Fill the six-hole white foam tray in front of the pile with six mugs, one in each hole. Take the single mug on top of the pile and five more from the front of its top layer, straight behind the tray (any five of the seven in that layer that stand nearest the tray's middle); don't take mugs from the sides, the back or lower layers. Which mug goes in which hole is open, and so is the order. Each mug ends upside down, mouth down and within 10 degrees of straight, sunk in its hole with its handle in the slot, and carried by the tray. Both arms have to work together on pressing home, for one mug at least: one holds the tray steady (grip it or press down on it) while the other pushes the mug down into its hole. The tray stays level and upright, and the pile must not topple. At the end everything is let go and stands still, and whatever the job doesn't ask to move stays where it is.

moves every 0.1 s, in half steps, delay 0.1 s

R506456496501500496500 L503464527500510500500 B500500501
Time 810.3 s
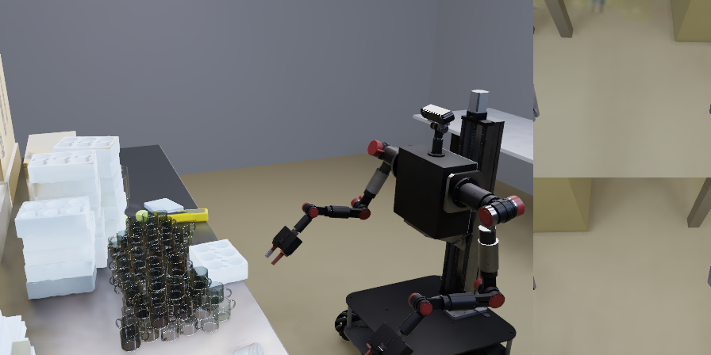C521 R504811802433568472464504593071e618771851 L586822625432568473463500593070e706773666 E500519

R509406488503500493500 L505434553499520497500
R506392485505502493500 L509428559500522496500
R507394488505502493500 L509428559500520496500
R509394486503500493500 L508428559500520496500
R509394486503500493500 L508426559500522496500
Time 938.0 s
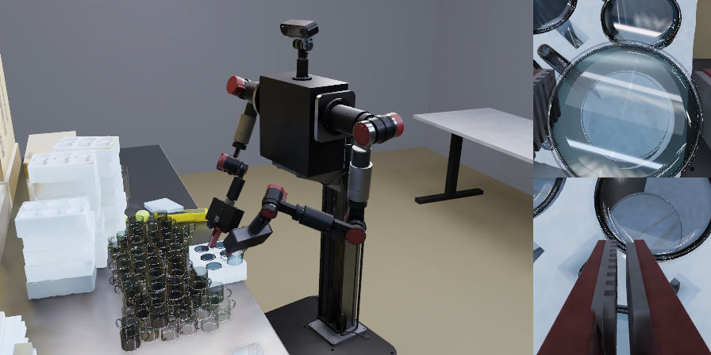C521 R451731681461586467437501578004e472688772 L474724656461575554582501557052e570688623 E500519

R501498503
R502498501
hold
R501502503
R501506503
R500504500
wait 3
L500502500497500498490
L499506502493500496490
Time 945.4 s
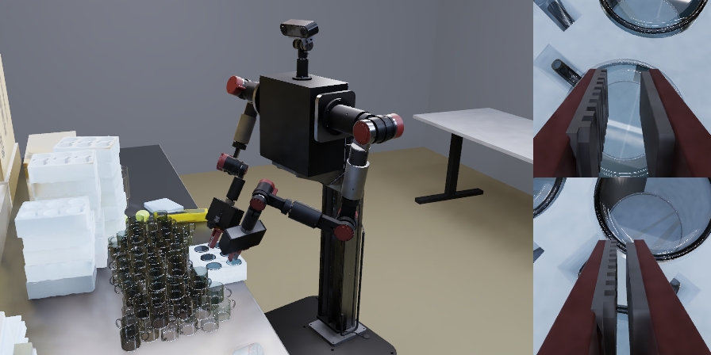C521 R451731681461586468437500578009e472688772 L472730658470586541582502558018e562686626 E500519

R502442518500500500540 L506440492500500500540
R501428534500500500540 L511424483500500500535
R501426542500500500532 L512420482500500500522
R502426544500500500520 L512420482500500500510
R501426542500500500508 L511420481
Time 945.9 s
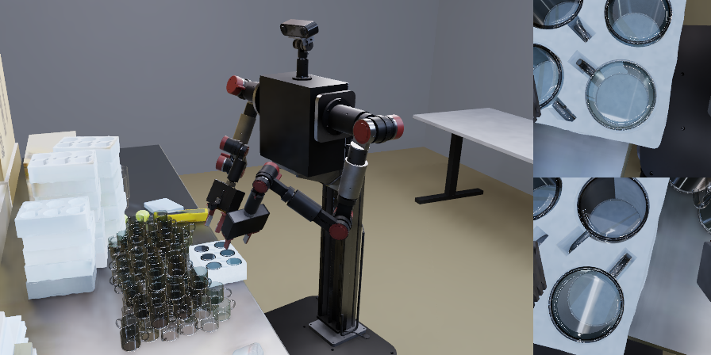C521 R452714690461587469437500578066e471687770 L475713655470587541582501558069e557684625 E500519

R501426542 L511420481
R501426542 L512420482
R501426542 L512420482
R502458523 L505454489
R501490503 L498488499
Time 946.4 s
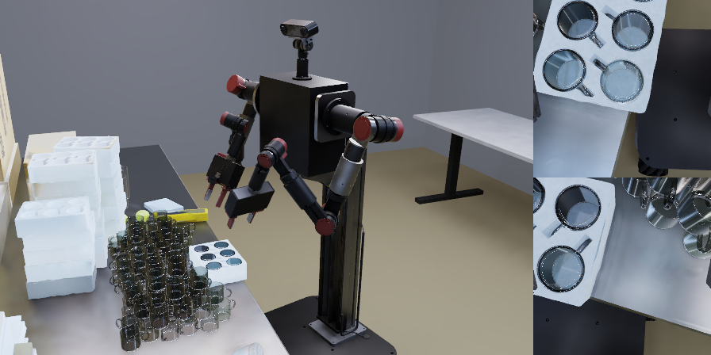C521 R451695701460587470438499578070e467686765 L478692650470586541581501558069e547680623 E500519

hold
hold
hold
hold
hold
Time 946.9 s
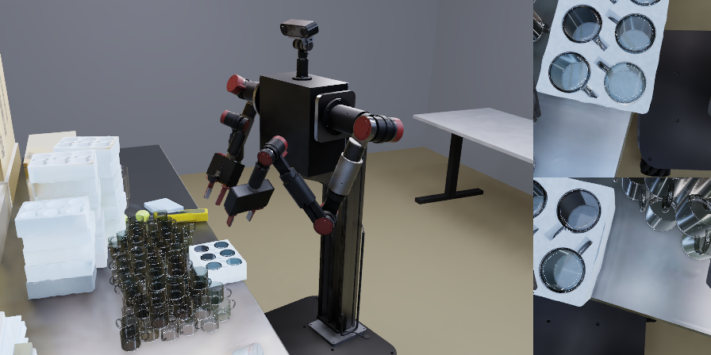C521 R451694701460586469438499578070e467685764 L478691650470586540582501558069e546680623 E500519

hold
hold
hold
hold
hold
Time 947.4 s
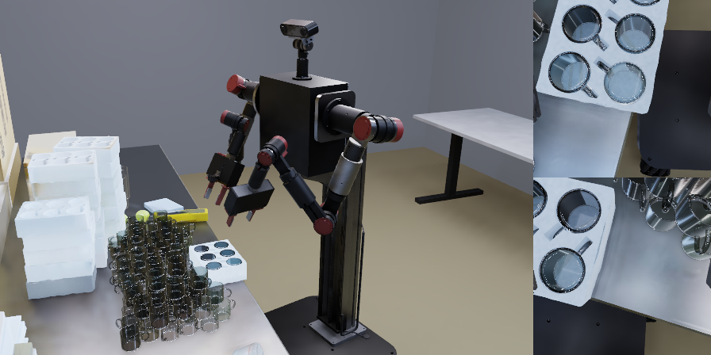C521 R451694701460586469438499578070e467685764 L478691650470586540582501558069e546680623 E500519

hold
hold
hold
hold
hold
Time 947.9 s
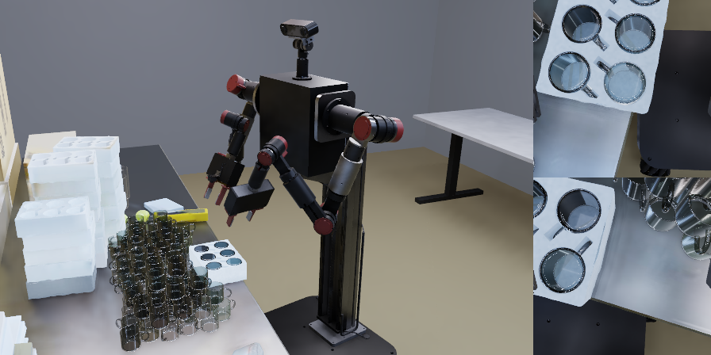C521 R451694701460586469438499578070e467685764 L478691650470586540582501558069e546680623 E500519

done
